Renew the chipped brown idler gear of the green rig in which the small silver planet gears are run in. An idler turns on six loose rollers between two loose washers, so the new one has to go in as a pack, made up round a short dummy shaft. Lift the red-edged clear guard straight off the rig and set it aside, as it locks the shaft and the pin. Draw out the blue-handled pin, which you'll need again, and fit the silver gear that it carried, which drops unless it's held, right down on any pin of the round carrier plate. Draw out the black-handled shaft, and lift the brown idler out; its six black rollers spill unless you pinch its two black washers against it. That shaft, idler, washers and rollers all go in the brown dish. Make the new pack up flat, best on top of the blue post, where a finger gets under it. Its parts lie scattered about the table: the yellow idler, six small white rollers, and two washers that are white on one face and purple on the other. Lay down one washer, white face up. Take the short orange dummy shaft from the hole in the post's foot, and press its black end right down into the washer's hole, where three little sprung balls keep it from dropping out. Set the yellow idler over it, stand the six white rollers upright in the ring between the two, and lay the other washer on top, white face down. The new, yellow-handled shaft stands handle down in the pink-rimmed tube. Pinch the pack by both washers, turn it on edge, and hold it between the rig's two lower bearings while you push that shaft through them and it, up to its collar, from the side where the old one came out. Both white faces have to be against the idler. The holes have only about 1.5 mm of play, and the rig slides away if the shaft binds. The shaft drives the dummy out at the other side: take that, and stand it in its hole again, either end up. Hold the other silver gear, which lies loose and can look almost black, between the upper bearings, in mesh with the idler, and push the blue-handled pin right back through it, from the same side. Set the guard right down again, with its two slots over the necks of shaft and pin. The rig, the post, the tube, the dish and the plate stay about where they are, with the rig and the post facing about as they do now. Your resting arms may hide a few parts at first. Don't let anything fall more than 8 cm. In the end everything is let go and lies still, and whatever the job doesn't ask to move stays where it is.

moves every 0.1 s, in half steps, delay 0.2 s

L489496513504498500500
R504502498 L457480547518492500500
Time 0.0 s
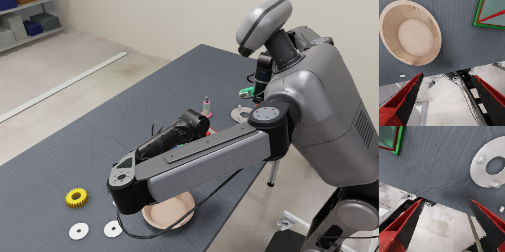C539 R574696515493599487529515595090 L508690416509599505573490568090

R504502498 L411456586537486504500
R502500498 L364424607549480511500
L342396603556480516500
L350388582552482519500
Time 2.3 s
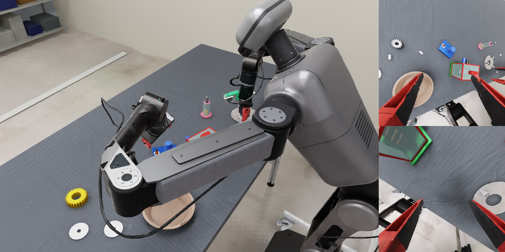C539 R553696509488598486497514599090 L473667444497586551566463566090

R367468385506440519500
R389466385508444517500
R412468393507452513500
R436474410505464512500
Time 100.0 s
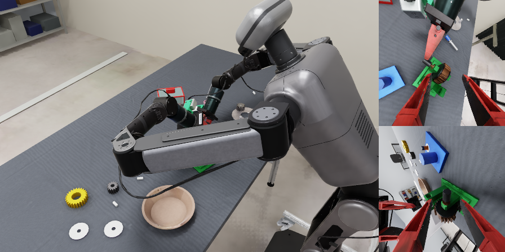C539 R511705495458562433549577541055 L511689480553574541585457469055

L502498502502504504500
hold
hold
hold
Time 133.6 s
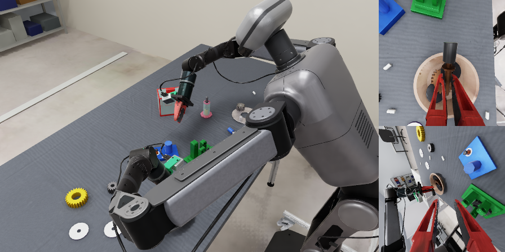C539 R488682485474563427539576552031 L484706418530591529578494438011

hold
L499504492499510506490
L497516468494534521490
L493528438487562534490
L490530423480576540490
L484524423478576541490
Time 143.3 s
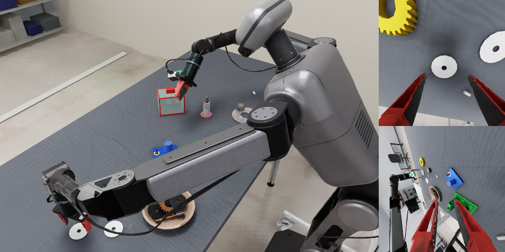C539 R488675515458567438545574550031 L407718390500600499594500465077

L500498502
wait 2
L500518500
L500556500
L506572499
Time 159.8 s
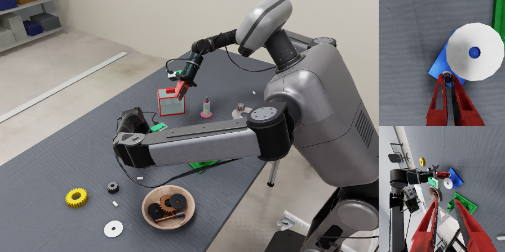C539 R488675515458567438545574550032 L464721482528593524567499425010

L500488500
L500476498
L498468500
L496466498500498498490
L496478498
L494490499
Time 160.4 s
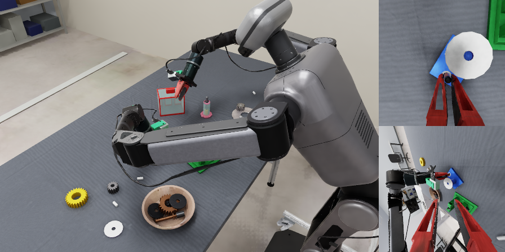C539 R488675515458567438545574550032 L465717482528593524566500425010

L498498496
hold
hold
hold
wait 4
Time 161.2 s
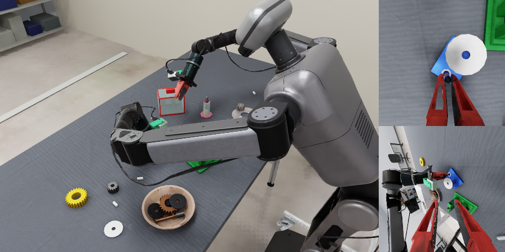C539 R488675515458567438545574550032 L464715482528593524567499426010

L494500503505500506490
L480502504520502516490
L468496505539506528490
L470484497552508533490
L483470488554510531490
L498460482547510523490
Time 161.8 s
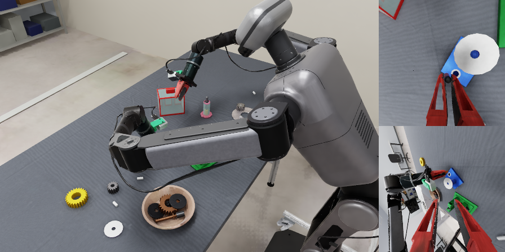C539 R488675515458567438545574550032 L460712486514587547561530426010

L504470481532508515490
L502490484513502507490
L499504490
L502504498
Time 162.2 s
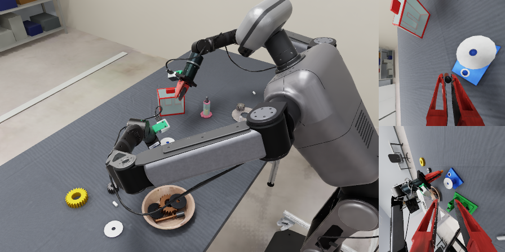C539 R488675515458567438545574550032 L460706485508575565552553433010

hold
hold
hold
hold
L500500502502502502490
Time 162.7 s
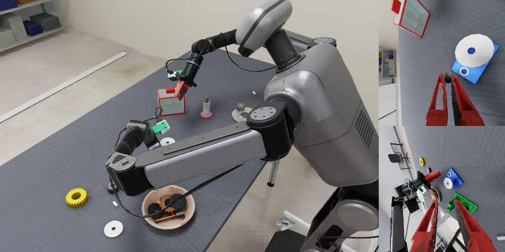C539 R488675515458567438545574550032 L460706484507575566552553433011

L495496507509502505490
L489494513517504510490
L487490513524506516490
L489488513530508521490
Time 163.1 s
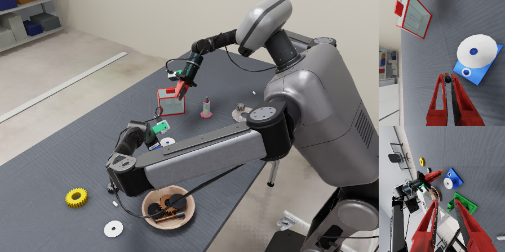C539 R488675515458567438545574550032 L460705485506572569550558435010

L495482511535512522490
L508478503537516524490
L520474496539520526490
L535472488541524526490
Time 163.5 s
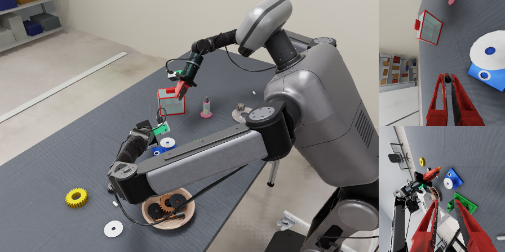C539 R488675515458567438545574550032 L459699490502551586531581451010

L550476479539528526490
L565480467537534524490
L574484458533534523490
L577490452528534521490
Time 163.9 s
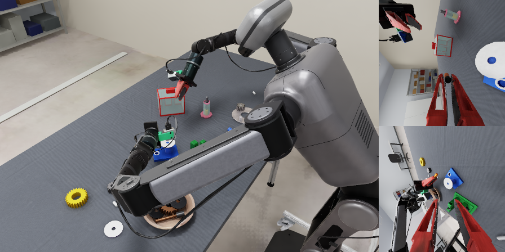C539 R488675515458567438545574550032 L467693488512528595509595471010

L579494447526534517490
L573500446520532516490
L561504449515526512490
L546504459511520507490
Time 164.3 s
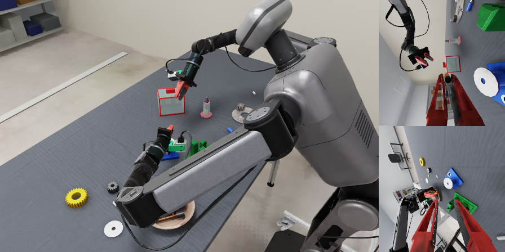C539 R488675515458567438545574550032 L483689479534511593490599492010

L528504475507512505490
L511502489
hold
hold
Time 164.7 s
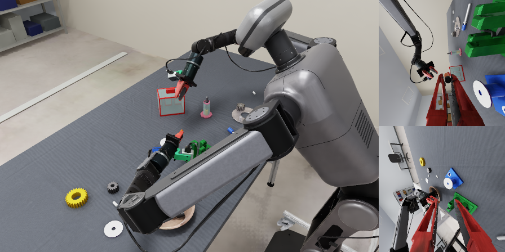C539 R488675515458567438545574550032 L492690473545506589485599501011

hold
hold
R501506490496500496500
R506518461481502490500
R514532424462504480500
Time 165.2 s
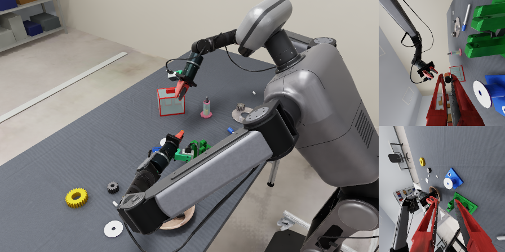C539 R488675514458566438545574549032 L492690472545506589484599501011

R522546399446506469500
R520548389440510464500
R517544394440512462500
R514538406446512463500
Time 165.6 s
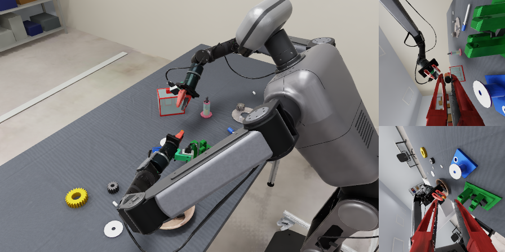C539 R491680500465552422558577526032 L492690472545506589484599501010

R508530427456510468500
R503518455474508481500
R500510480489504491500
R500504496
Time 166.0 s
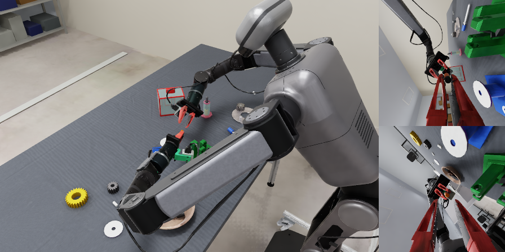C539 R493686483467530410576565494032 L492690472545506589484599501010

R498500498
hold
hold
hold
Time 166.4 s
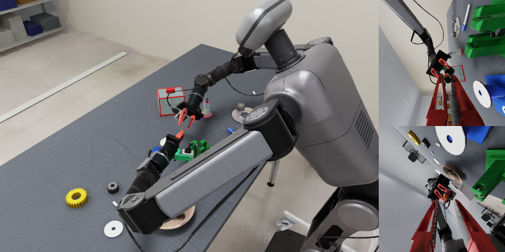C539 R493687482467529410577564493032 L492690472545506589484599501011

hold
R496506484
R489514455
R488516443
R498510460
R501504486
hold
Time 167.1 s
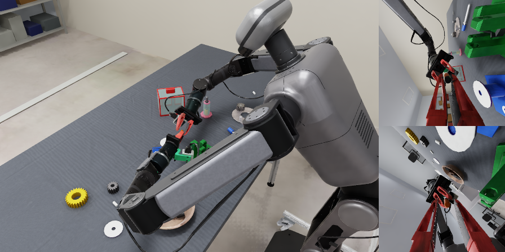C539 R491688474468528410577563492032 L492690472545506589484599501011

hold
R500504502
R500504504
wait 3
R500500500502500500468
R500500500502500500468
R500498502500500500482
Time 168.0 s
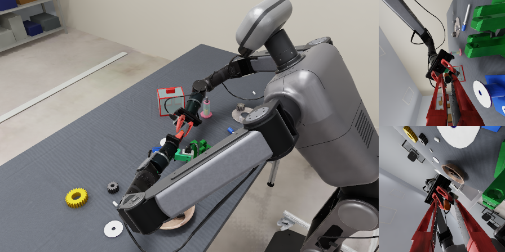C539 R491689474468529410577563493018 L492690472545506589484599501011

R500498502500500500490
R500500502500500500490
R500500502500500500490
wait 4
L498500500500500500519
L500500500500500500519
L500500500500500500515
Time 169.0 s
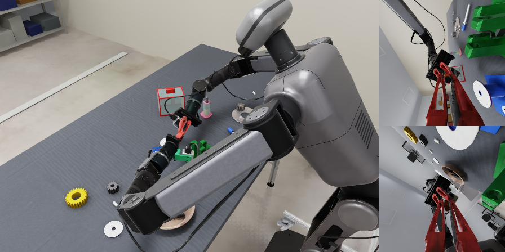C539 R491689474468529410577563493011 L492690472545506589484599501014

hold
hold
hold
hold
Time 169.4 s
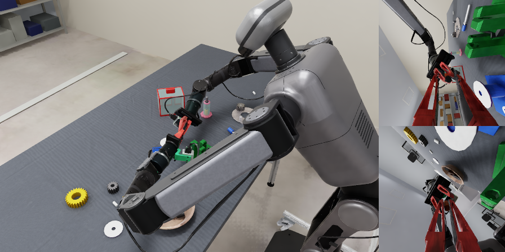C539 R491689475467529410577563493011 L492690472545506589484599501029

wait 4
L488500481
L468498443
L460500428
L469504451
L486504481
hold
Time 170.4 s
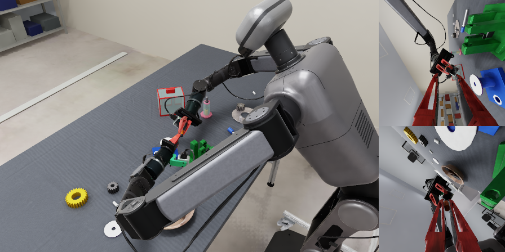C539 R491689475467529410577563493011 L487689464546506589484599502029

hold
hold
R500500500505498506490
R502502498516490518490
R502504498530480535490
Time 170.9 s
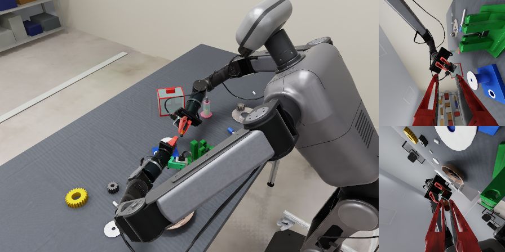C539 R491689475467530410577564493011 L486689462545506589484599501029

R498504500542468552490
R492504503551460561490
R485508512557458566490
R478508520561456568490
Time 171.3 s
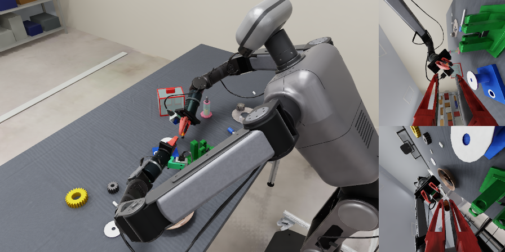C539 R492692476472544415550582527011 L486689462545506589484599501029

R473504527561454564490
R465500530556458558490
R463494530549464549490
R470494523540472536490
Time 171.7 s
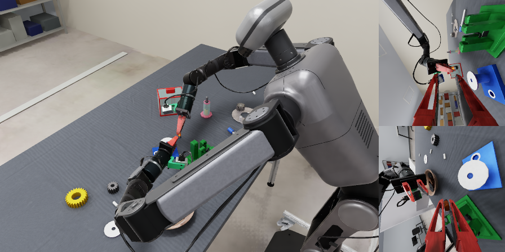C539 R487694481472564428503575566011 L486689462545506589484599501029

R479492514524484522490
R490494501511492509490
hold
hold
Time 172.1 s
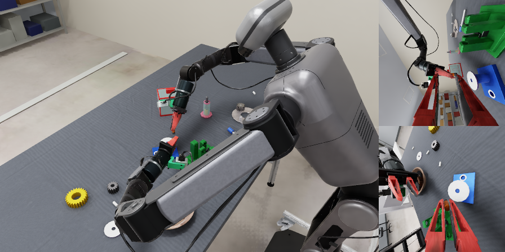C539 R482694486468573439477556580011 L486689462545506589484599501029

hold
hold
hold
R500508496511492505490
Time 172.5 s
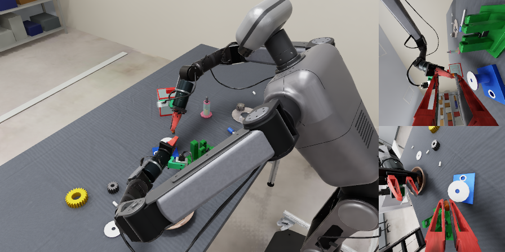C539 R482693486468573440476555580011 L486689462545506589484599501029

R495528490533472511490
R484540484558452518490
R468536479571446521490
R462520480564452519490
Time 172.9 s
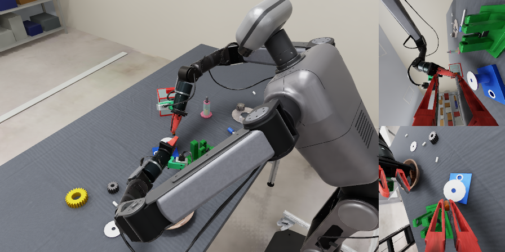C539 R482698487471581450462538584011 L486689462545506589484599501029

R470506483544468513490
R487500487519488504490
R495498494
R498500504
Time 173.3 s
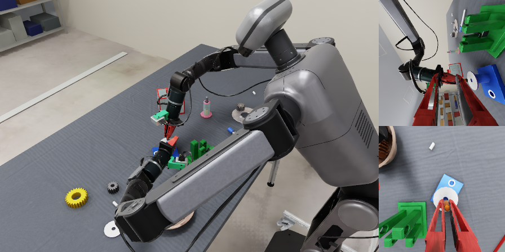C539 R476701484472593475436501577011 L486689462545506589484599501029

R499500506
R501502506
R501502506
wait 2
R500502502
R500504500
R502506500
R502508498
R502508498
R502510498
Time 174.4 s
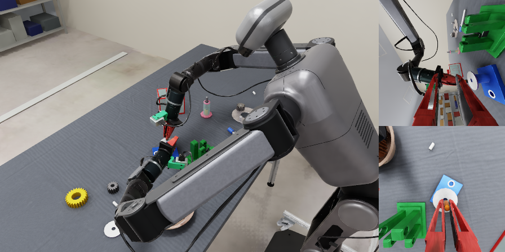C539 R475701484472593477436500577011 L486689462545506589484599501029

R504512496
R504512496498498498490
R504508496
R502506496
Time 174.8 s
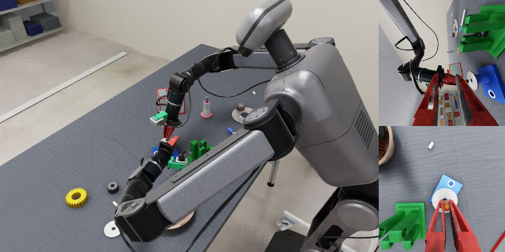C539 R475703484472593477436500577011 L486689462545506589484599501029

R501504494
R503504494
R503504494
R504502496
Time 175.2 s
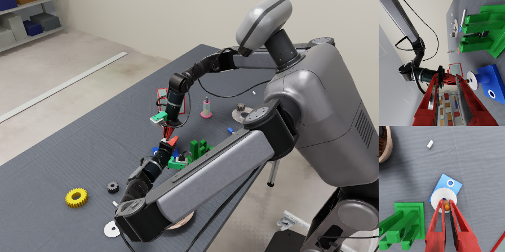C539 R475703485472593477436500577011 L486689462545506589484599501029

R502502496
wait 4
R500502500
R502504498
hold
hold
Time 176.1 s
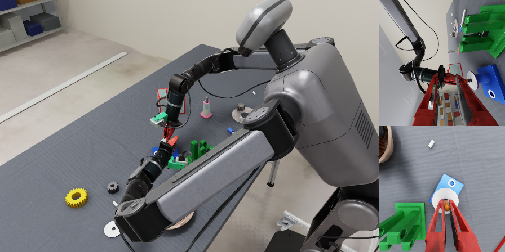C539 R476704484473593476436501577011 L486689462545506589484599501029

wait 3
R498502502
R498506502
R500508502
R502510502
R500508504
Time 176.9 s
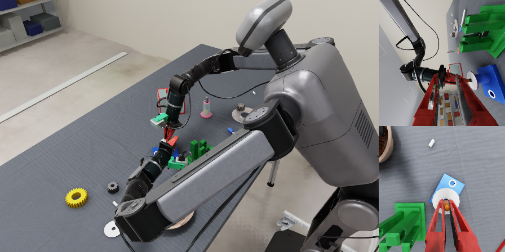C539 R476705484473593476436501577011 L486689462545506589484599501029

R504508502
R506510499
R506510499
R506508501
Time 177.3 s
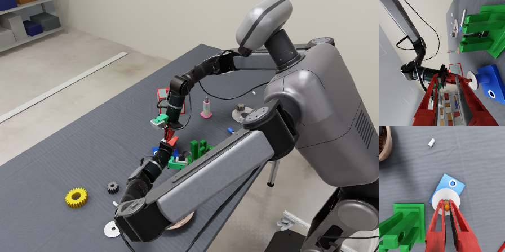C539 R476705484472593476435500576011 L486689462545506589484599501029

R506508501
R506510501
R506510501
R502506502
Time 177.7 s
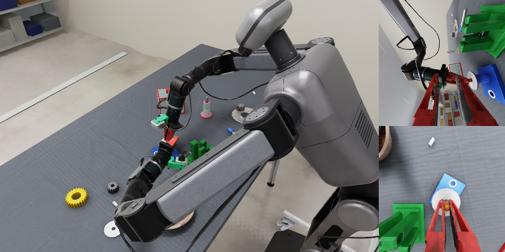C539 R476706484472593476435500576011 L486689462545506589484599501029

R500502502
R498500500
R498498500
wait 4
R498500502502502500518
R498500502502502500518
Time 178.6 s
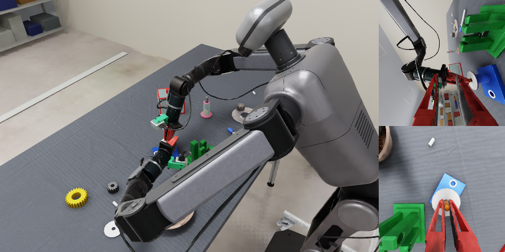C539 R476706484473593476436501576011 L486689462545506589484599501029

R498500500502500500513
hold
hold
hold
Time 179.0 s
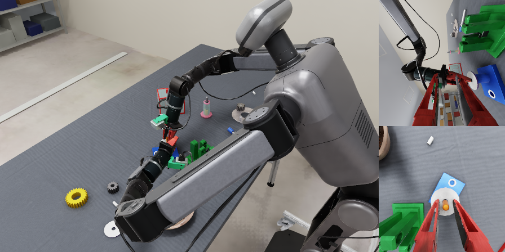C539 R476706484473593477436501577027 L486689462545506589484599501029

hold
R502488500500500500540
R504476502500500500540
R503468506500500502540
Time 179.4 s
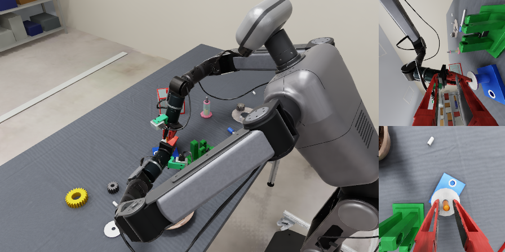C539 R476706484473594477436500577041 L486689462545506589484599501029

R501464508500500502529
R503468512500500500517
R503468512500502500506
R503476510
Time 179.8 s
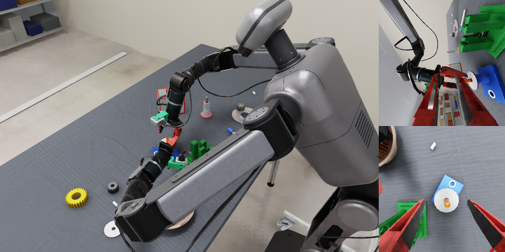C539 R476700483472593477435500576088 L486689462545506589484599501029

R503488508
R503498506
R503500506
R503500506
